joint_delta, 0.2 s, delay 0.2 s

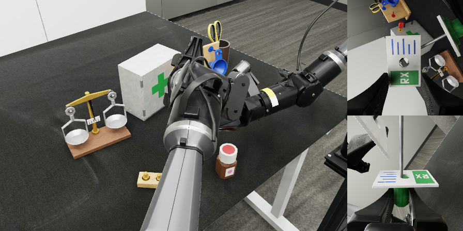R joints 70 89 -46 -5 -30 52, 183 103 259, 34 93 -14, 54 -32 -78, 20. L joints -48 55 -55 26 39 79, 239 123 344, 71 -49 -51, -23 53 -82, 43. Camera -143 470 685, 59 -50 -64, -65 -76 -1

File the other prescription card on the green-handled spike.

R500500500500500500487 L506499502493487500496
